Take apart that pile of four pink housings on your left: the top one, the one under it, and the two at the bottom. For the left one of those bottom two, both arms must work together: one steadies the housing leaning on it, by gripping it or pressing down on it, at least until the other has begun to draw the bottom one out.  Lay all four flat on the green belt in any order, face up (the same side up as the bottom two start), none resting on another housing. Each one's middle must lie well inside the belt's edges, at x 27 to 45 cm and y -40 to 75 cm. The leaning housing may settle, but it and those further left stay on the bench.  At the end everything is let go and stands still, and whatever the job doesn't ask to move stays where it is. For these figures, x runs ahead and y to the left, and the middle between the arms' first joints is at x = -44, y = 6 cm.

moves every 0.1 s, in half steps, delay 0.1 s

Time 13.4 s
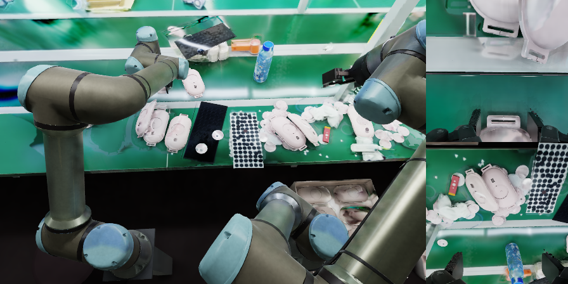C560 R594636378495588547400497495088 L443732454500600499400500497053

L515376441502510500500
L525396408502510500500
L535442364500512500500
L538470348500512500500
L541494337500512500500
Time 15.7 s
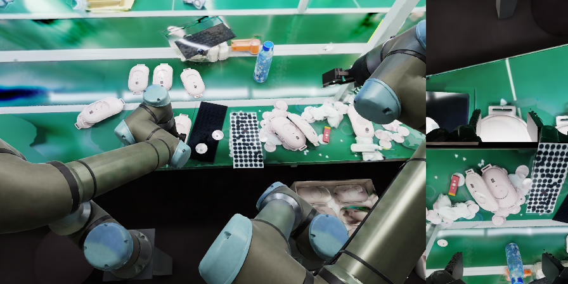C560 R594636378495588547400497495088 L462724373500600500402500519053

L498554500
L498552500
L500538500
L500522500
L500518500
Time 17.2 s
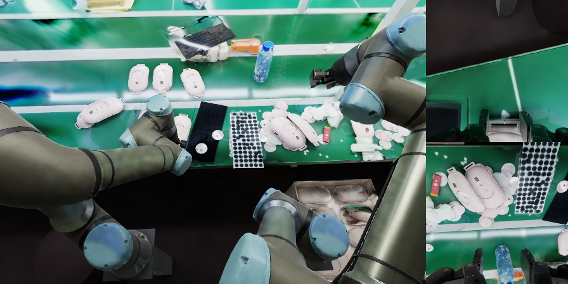C560 R581642383491589545400492496038 L462735373500600500402500519036

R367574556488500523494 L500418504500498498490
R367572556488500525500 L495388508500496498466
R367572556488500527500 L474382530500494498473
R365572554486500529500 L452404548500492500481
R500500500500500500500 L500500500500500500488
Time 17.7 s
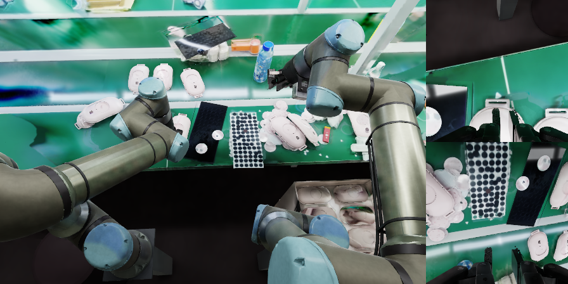C560 R551659396474589537404473497025 L459716376500600500401500517007

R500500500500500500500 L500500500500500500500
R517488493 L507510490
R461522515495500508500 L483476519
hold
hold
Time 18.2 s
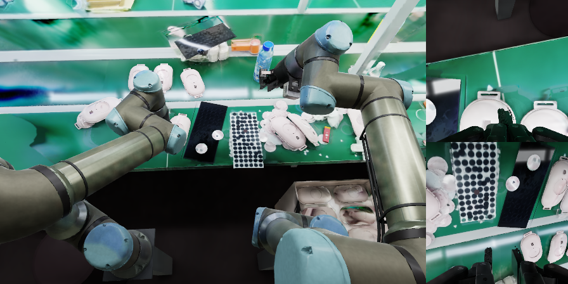C560 R548660397472589536404470497025 L457714378500600500401500516000

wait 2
L506508496500500500540
L508518495500500500540
L515542485500502500540
L522560480500502500540
L522578478500502500528
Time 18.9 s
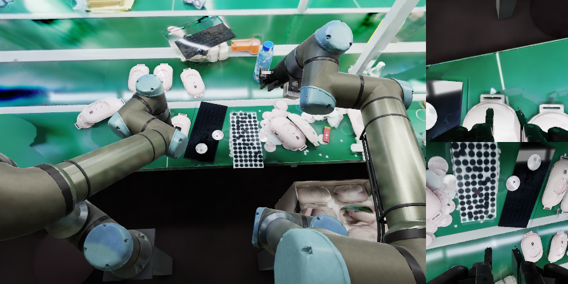C560 R548660397472589536404471497025 L458717377500600500401500516025

L517586483500500500516
L509572491
L504556496
L500530500
L498522498
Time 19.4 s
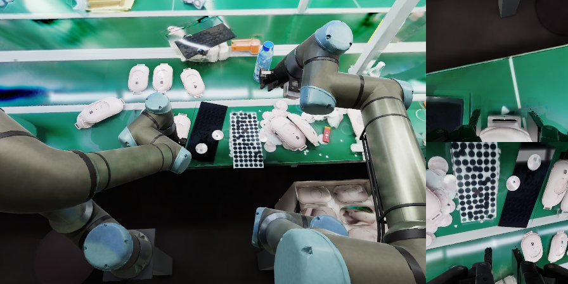C560 R548660397472589536404471497025 L462734373500600500401500517053

L500508500
L500506500
hold
hold
hold
R485508507498500502500 L500500500500500500460
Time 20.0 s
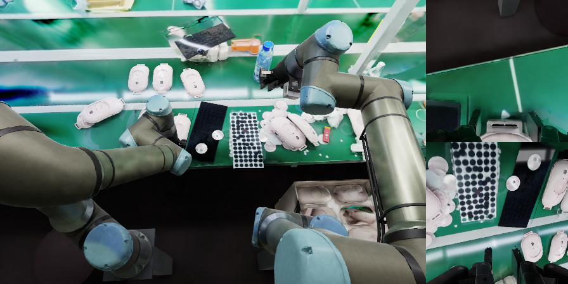C560 R548660397472589536404471497025 L462735373500600500401500517053

R471516512 L500500500500500500460
R430538529495500510500 L500500500500500500460
R403550541495500516500 L500500500500500500463
R374568552488500523500 L500482500500500500464
R369570556488500525500 L500464500500500500464
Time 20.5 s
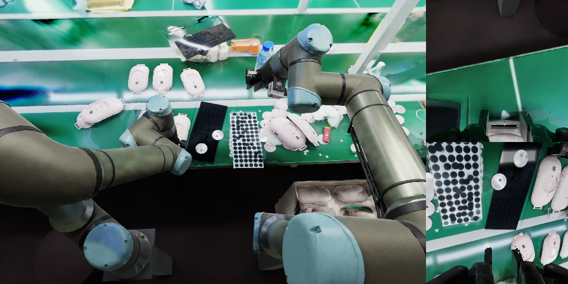C560 R535667403466588533407464499025 L462735373500600500401500517037

R363572558486500529500 L498418504500498500490
R363572558486500531500 L496388506
R361570558483500533500 L474382530500494500490
R361570558483500533500 L452402548500492500490
R363570556483500533500 L417444582500490500490
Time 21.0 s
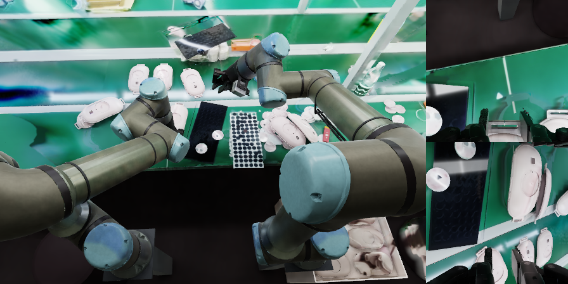C560 R504683416446581524418443504025 L459716376500600500401500515037

R363572556486500531500 L400470599500492500490
R363574556488500527500 L385496613500492500490
R363578554488500525500 L385498613500492500490
R368584548491500517500 L385502613500492500490
R370590542493500512500 L385500612500492500490
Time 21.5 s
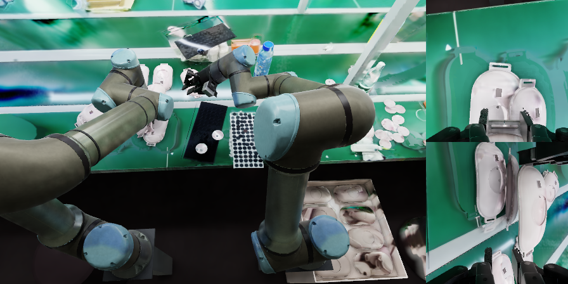C560 R473700428429569516432427511025 L436710400500600500400500508037

R377590535 L385500612500492500490
R385590529 L385500612500492500490
R418568520 L385502613500492500490
R445550512 L385502613500492500490
R477522506 L385502612500492500490
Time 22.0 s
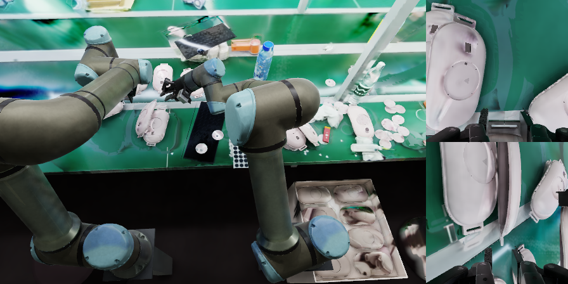C560 R449718435427566514435425513025 L411710426500600500400500502037

R488510501 L385504612498492500490
L392522604498494500490
L398538598
L433574565
L459598537
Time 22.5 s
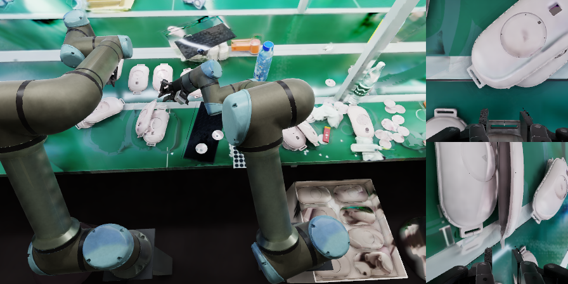C560 R446720436427566514435425513025 L387715450500600500400500497037

L487606509
L492596501
L498566498
L498546498
L498520498
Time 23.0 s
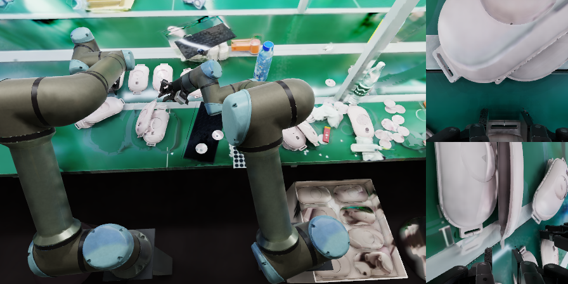C560 R446720435427566514435425513025 L384734453500600500400500497037

L498510496
L498502496
L498502498
hold
hold
R494506504 L498500498500498500517
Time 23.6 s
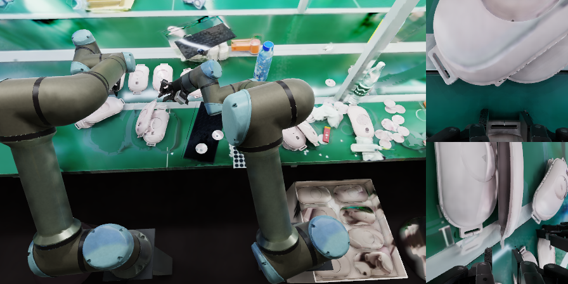C560 R446720436427566514435425513025 L383736453500600500400500497037

R486510505 L498500498500498500517
R471520508 L500484500500498500517
R465524507 L500466500500500500511
R463526507 L504422494500502500500
R469524508 L509390489502504500500
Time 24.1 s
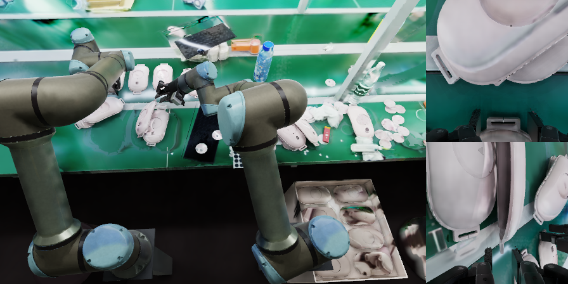C560 R441724437427566514435425513025 L383733452500600499400500497053

R475520506 L531380462502506500500
R480518504 L551394440502508500500
R488510501 L578434404500508500500
R496504502 L589464388500508500500
L598490377500508500500
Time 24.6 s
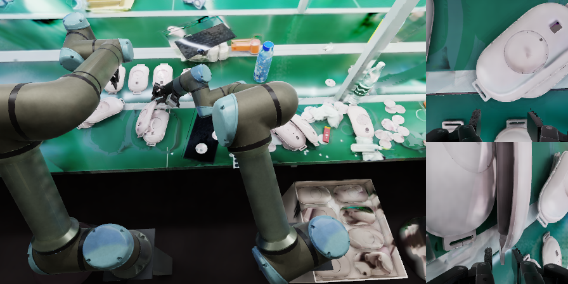C560 R436728438427567514435425513025 L393712439500600500400500502053

L596494379500508500500
L596498377500506500500
L596498377500506500500
L596498375500508500500
L598498377500508500500
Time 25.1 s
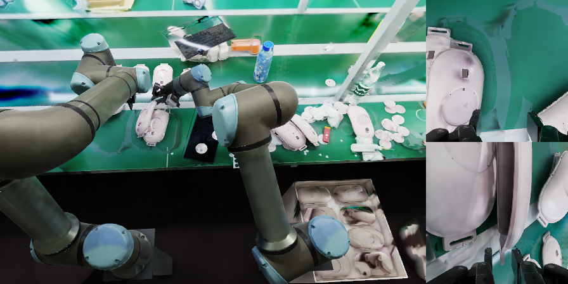C560 R437728438427567514435425513025 L415711411500600500400500507053

L596506377500508500500
L596512379
L576540402500506500500
L560562424
L531568460
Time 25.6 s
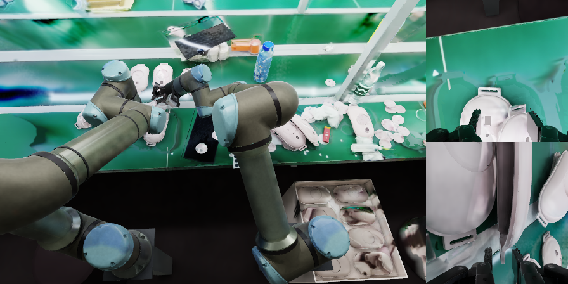C560 R437728438427566514435425513025 L435715385500600500401500513053

L516556479500502500500
L502530496
L502514496
hold
hold
